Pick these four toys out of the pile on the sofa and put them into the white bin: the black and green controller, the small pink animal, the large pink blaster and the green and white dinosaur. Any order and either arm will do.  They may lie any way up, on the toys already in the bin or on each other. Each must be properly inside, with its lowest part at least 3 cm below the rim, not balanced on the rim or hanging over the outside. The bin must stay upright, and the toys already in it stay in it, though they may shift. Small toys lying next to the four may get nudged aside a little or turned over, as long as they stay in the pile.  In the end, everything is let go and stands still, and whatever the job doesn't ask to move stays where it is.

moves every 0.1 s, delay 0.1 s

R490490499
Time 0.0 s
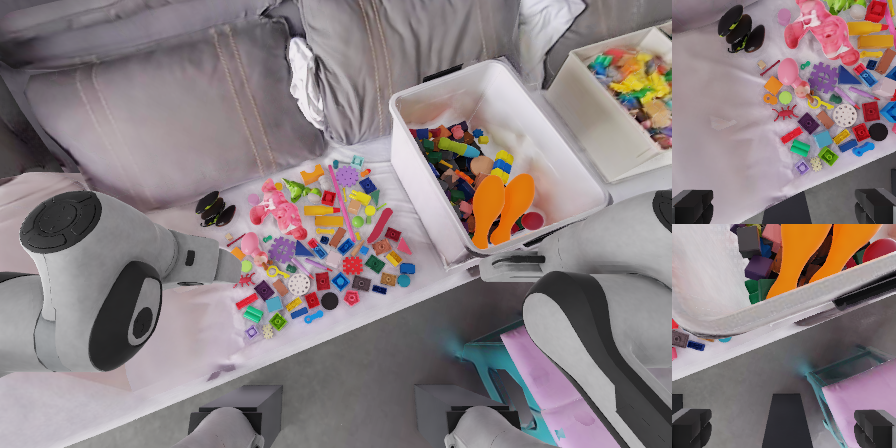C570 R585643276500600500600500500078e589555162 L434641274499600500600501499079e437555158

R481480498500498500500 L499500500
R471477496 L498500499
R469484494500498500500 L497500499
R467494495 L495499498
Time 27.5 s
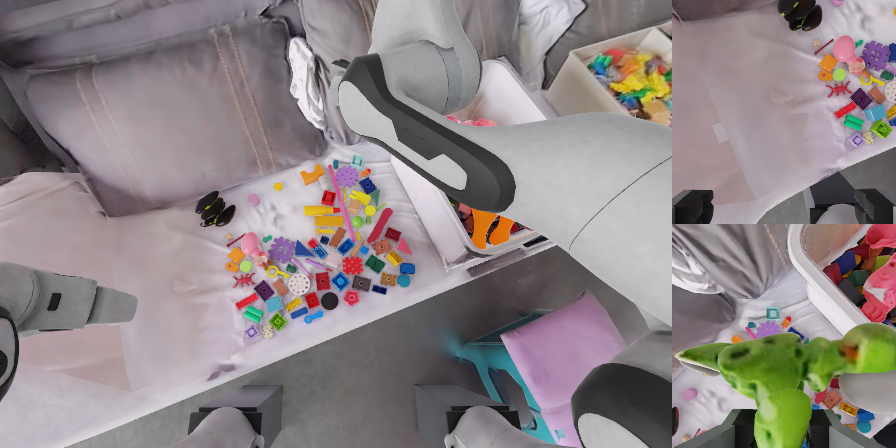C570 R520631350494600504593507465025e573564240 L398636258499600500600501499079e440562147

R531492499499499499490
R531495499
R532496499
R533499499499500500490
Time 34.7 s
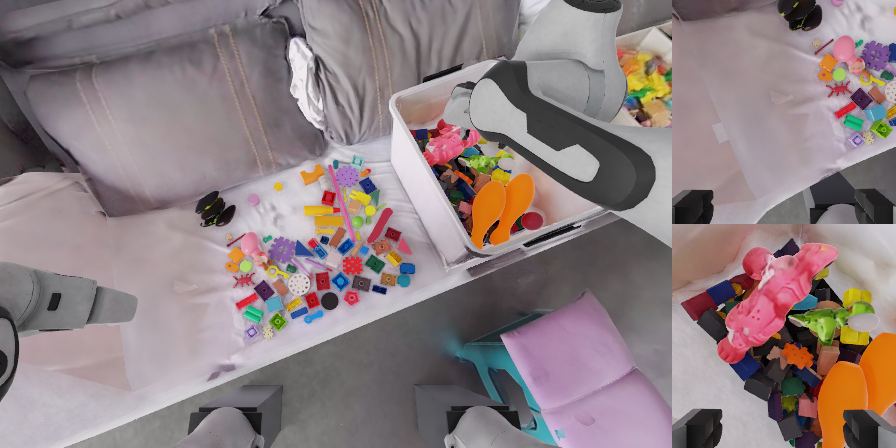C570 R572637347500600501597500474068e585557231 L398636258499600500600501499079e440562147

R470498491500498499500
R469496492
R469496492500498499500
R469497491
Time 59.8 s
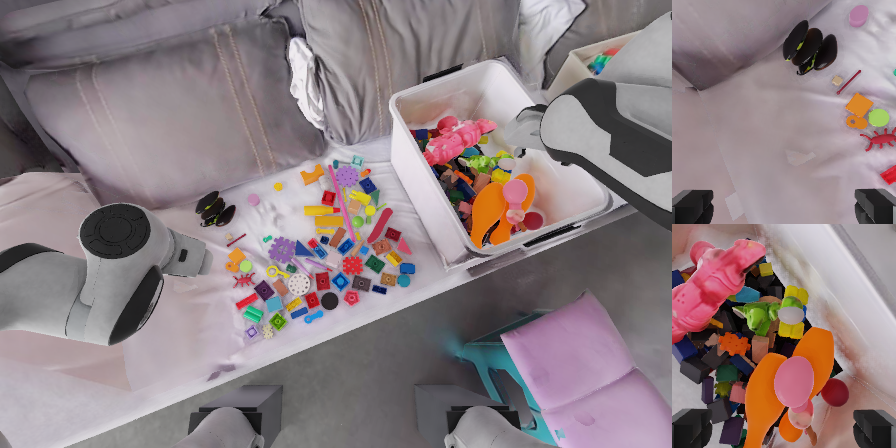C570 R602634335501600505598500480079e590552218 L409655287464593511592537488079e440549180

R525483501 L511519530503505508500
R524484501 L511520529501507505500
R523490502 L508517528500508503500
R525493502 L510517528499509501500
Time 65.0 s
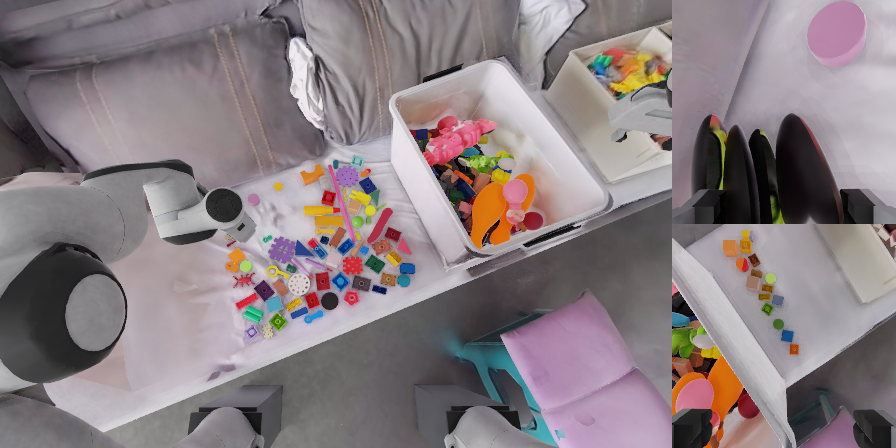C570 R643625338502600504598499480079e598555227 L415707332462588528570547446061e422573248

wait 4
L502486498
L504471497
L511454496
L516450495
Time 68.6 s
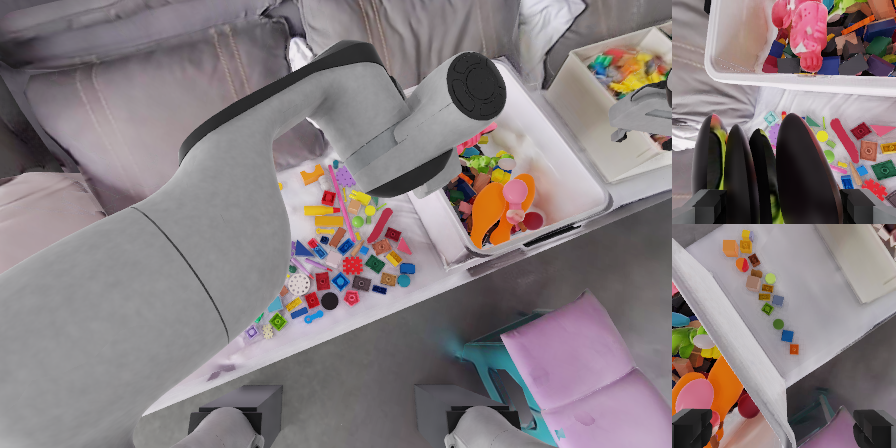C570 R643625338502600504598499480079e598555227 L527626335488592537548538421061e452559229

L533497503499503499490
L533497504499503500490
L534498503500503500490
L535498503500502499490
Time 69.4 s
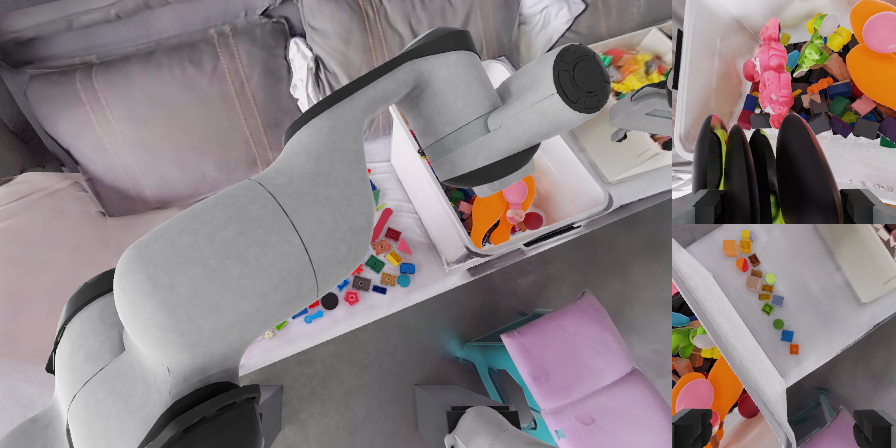C570 R643625338502600504598499480079e598555227 L556626336494593536541536416061e465572241

L531506503500504499490
L531510503499504499490
L527517503499503499490
L525520504
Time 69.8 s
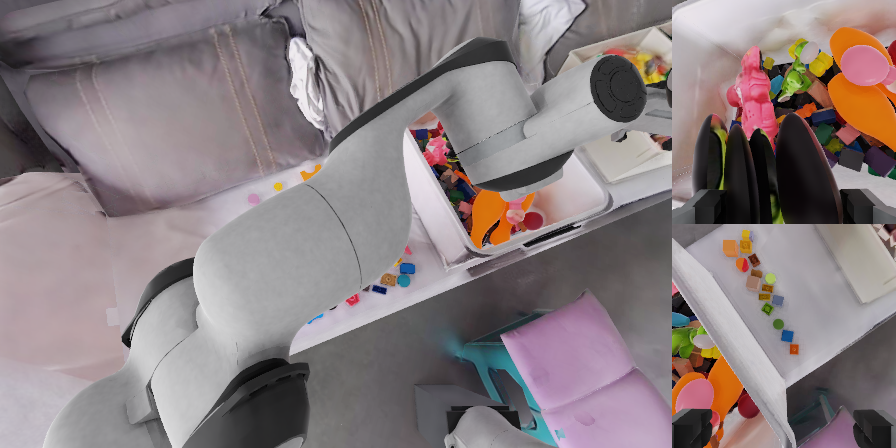C570 R643625338502600504598499480079e598555227 L569630336497593536537535414061e473581244

L517526504
L514529504
L508531503
L504531503
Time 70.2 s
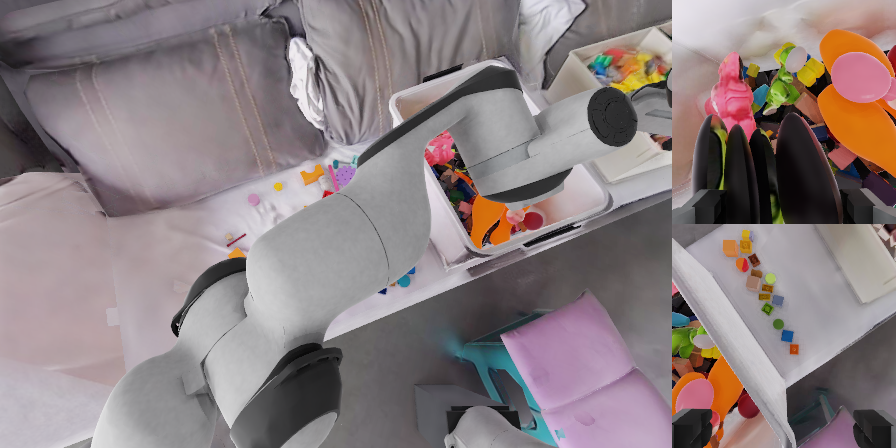C570 R643625338502600504598499480079e598555227 L577642337498593536537534414061e479589247

L501518502
L500516501
L499516501
L499522501
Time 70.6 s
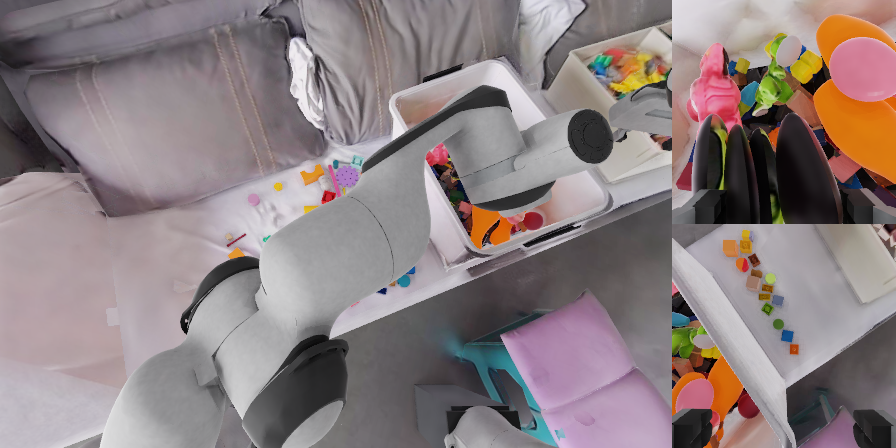C570 R643625338502600504598499480079e598555227 L578650337498593536537535414061e480592248

L500514502
L499508502
L499507501
L499511501
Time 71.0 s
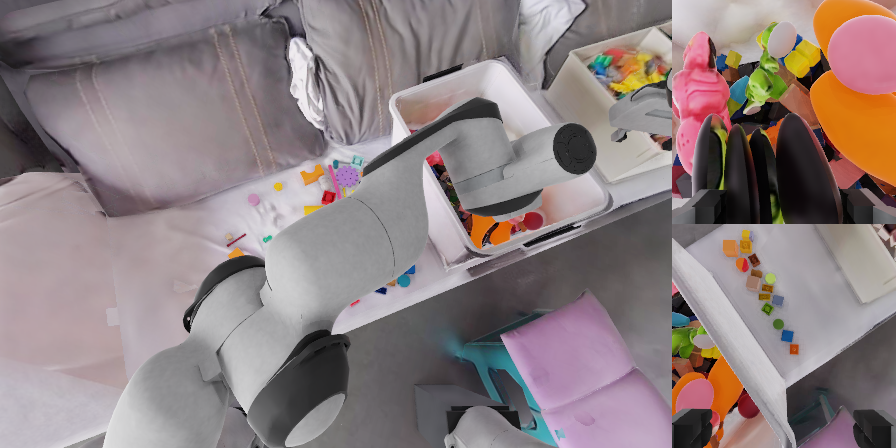C570 R643625338502600504598499480079e598555227 L578656337498593536537535414061e481593249

L500510501
L500507501
L500506501
L499507501
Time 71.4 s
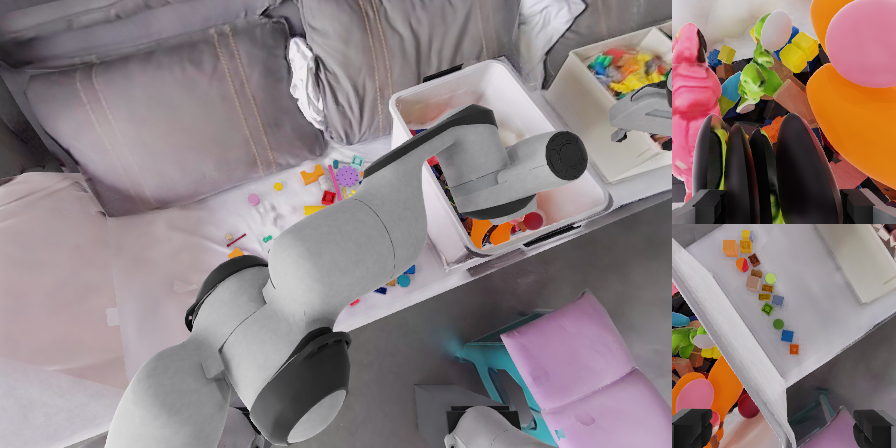C570 R643625338502600504598499480079e598555227 L578660337498593536537535414061e481594249

L499507502
L499504502
hold
hold
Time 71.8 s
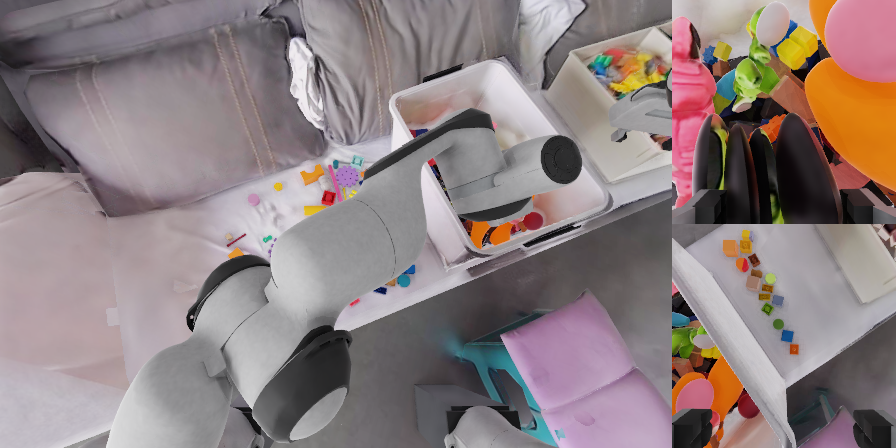C570 R643625338502600504598499480079e598555227 L577662337498593536537535414061e481595250

hold
L500503501
L500506500
L500508500
L500507500
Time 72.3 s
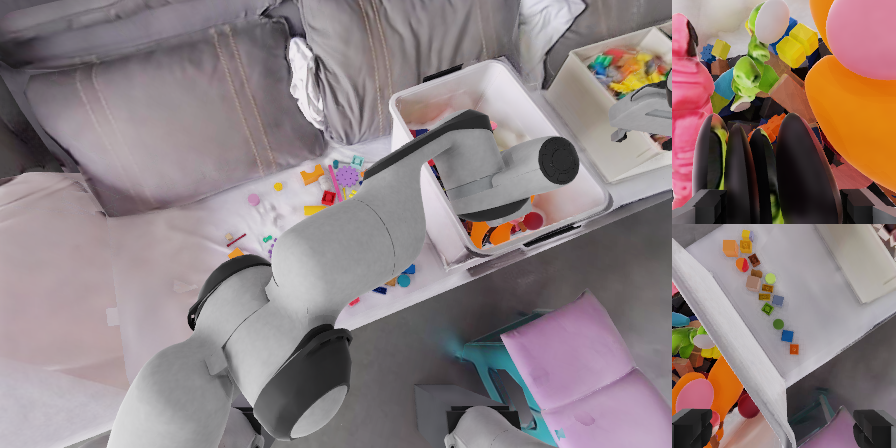C570 R643625338502600504598499480079e598555227 L577664337498593536537534414061e481596250

L500507500
L500507500
L500508500
L500507500
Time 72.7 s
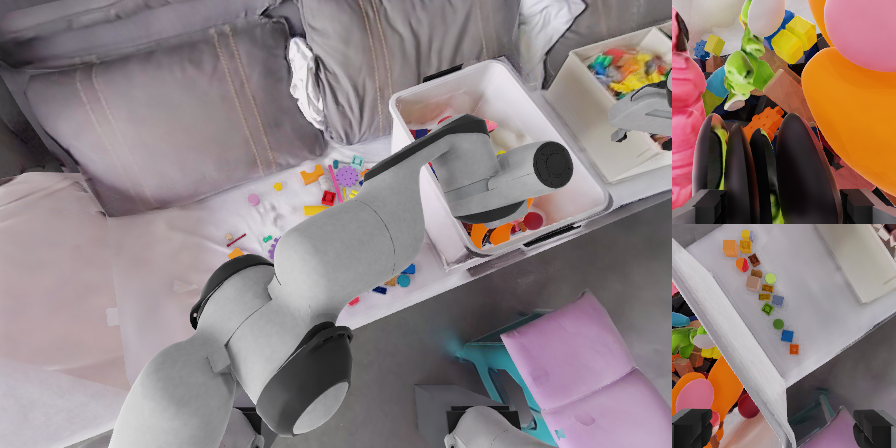C570 R643625338502600504598499480079e598555227 L577667337498593536537534414061e481597250

L500507500
L500509499
L500500500
L500500500
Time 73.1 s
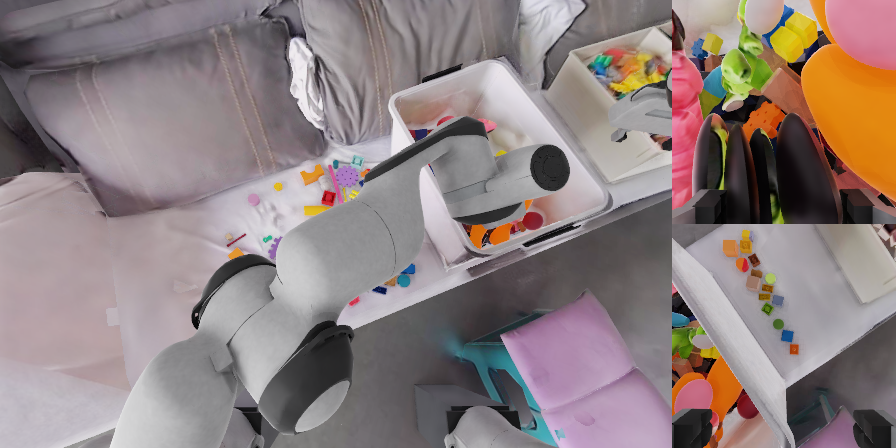C570 R643625338502600504598499480079e598555227 L577668337498593537537535414061e481597250

hold
hold
hold
L499501499500500500518
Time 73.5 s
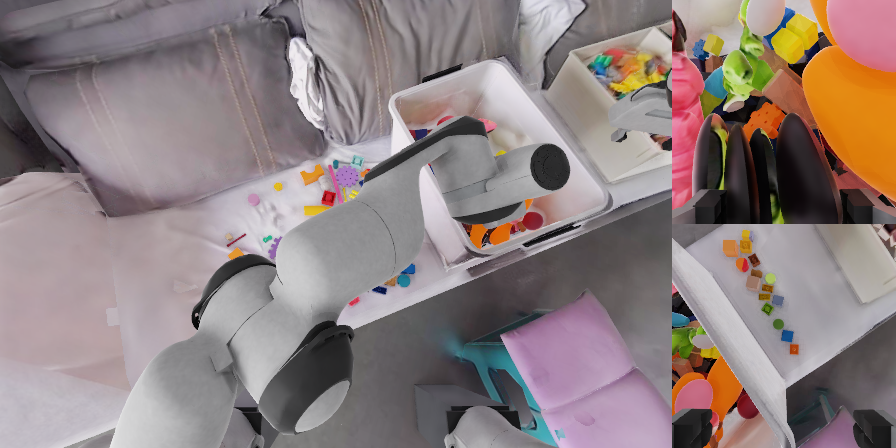C570 R643625338502600504598499480079e598555227 L577668338498593537537535414061e481597250

L500501499500500500518
L500501499500500500518
hold
hold
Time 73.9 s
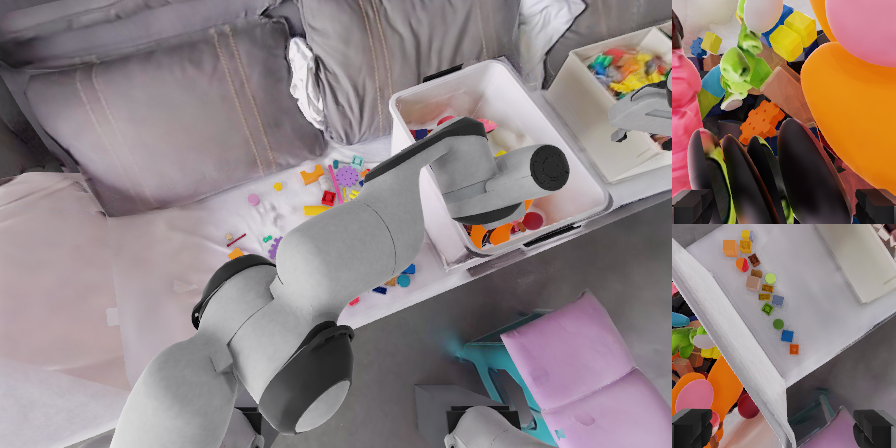C570 R643625338502600504598499480079e598555227 L577668337498593537537535414079e481597250

hold
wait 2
L500487500
L500474500
L499458500
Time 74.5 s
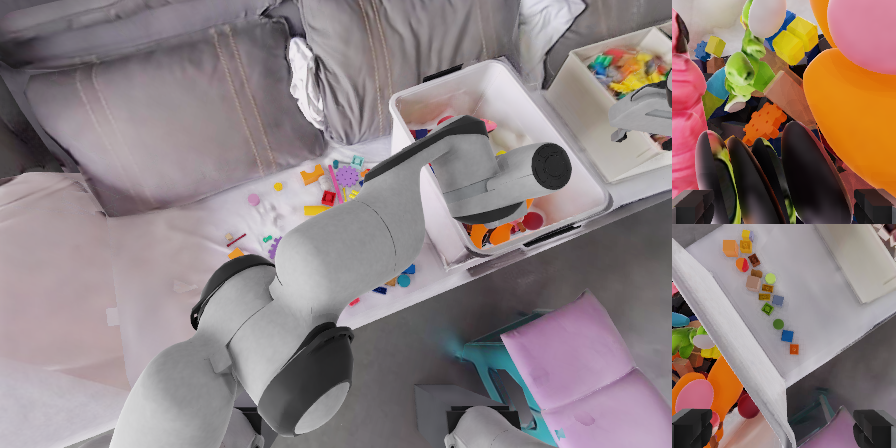C570 R643625338502600504598499480079e598555227 L578665337498593537537535414078e481596250

L499453499
L497451497
L494450494
L490454491
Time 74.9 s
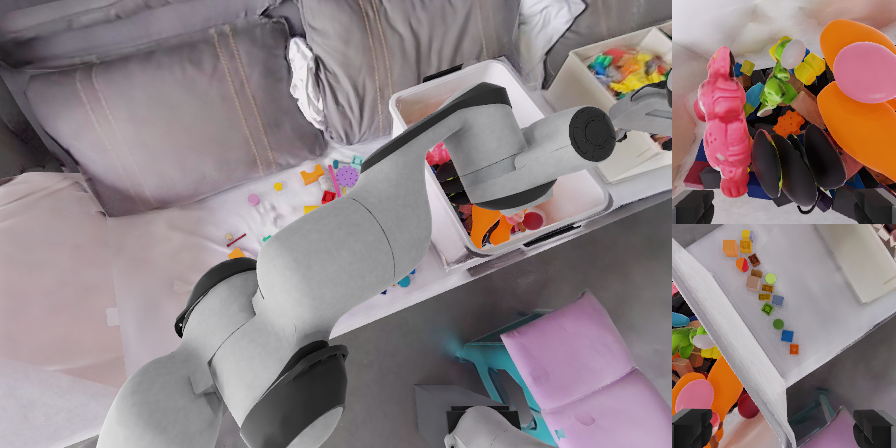C570 R643625338502600504598499480079e598555227 L577644337498593537537535414078e480589246

L488458490
L488469490
L490474491
L494488495
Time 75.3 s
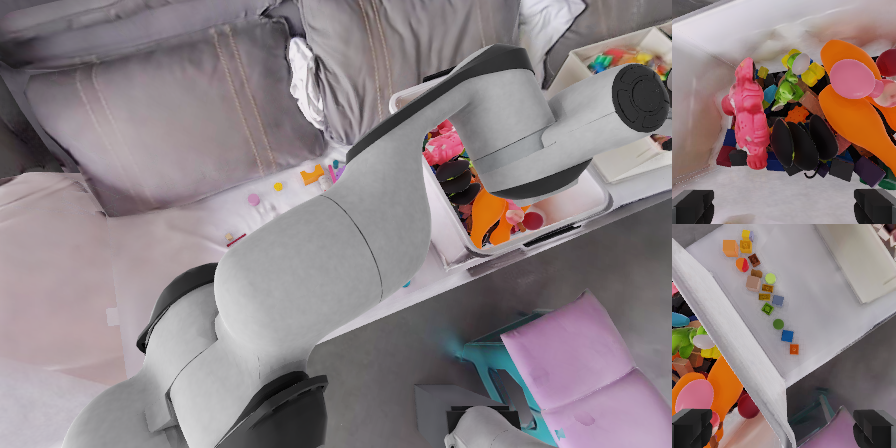C570 R643625338502600504598499480079e598555227 L572626333498593537537535414078e476580242

L498498499
L500504500
hold
hold
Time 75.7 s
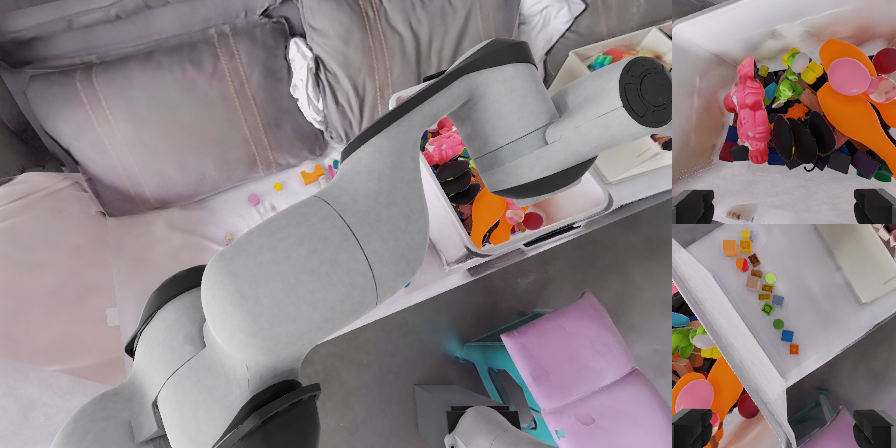C570 R643625338502600504598499480079e598555227 L572625332498593537537535414078e475579241

hold
hold
hold
hold
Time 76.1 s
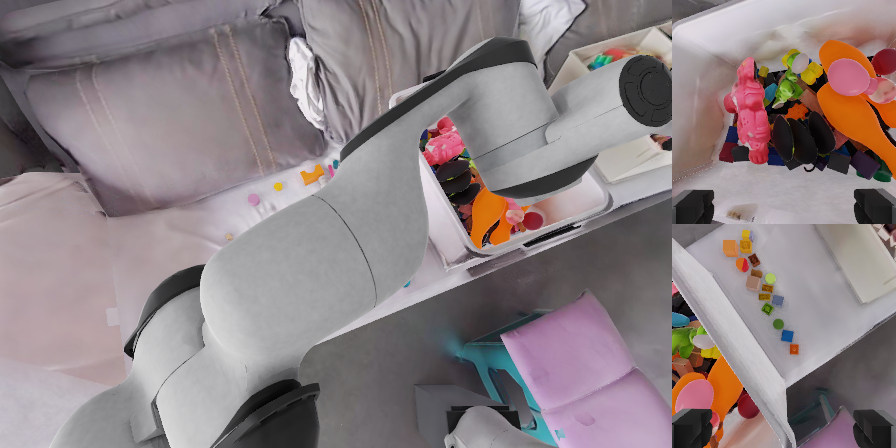C570 R643625338502600504598499480079e598555227 L572625332498593537537535414078e475579241

hold
hold
hold
hold
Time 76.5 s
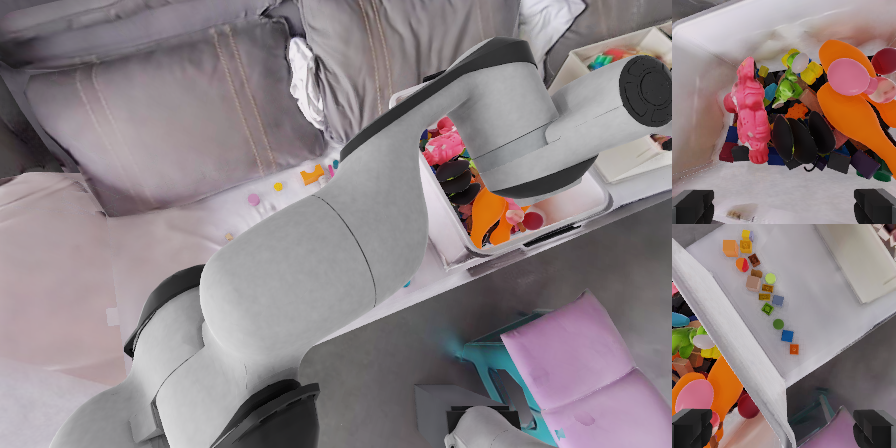C570 R643625338502600504598499480079e598555227 L572625332498593537537535414078e475579241

hold
hold
hold
hold
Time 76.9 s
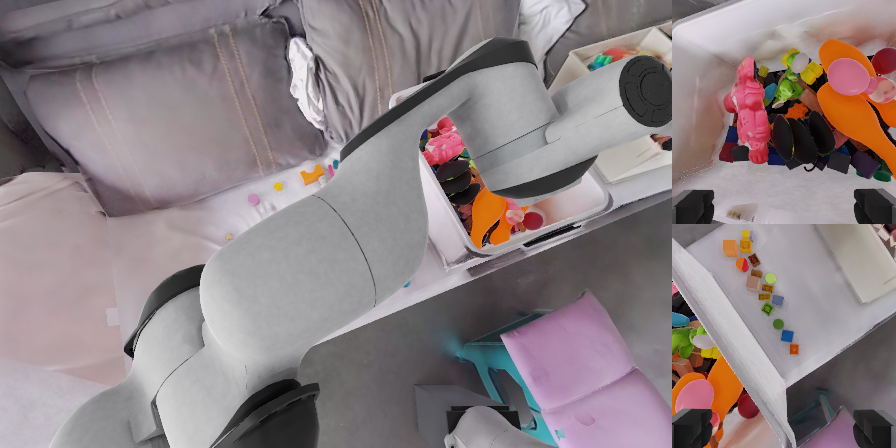C570 R643625338502600504598499480079e598555227 L572625332498593537537535414078e475579241

hold
hold
hold
hold
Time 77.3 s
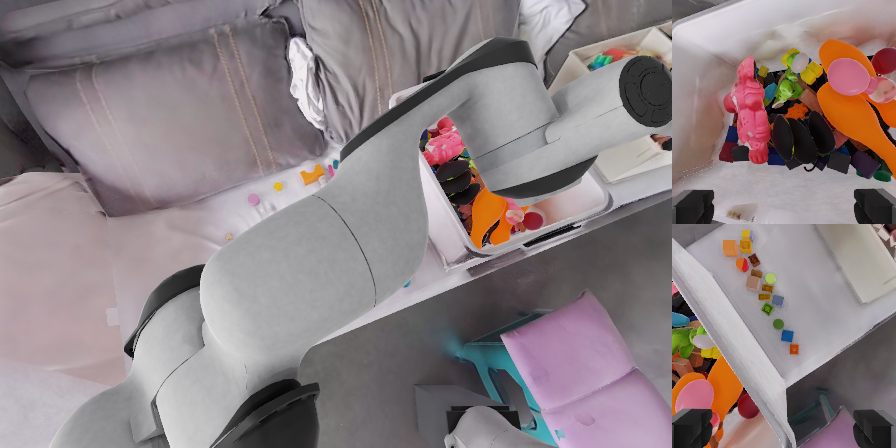C570 R643625338502600504598499480079e598555227 L572625332498593537537535414078e475579241

done
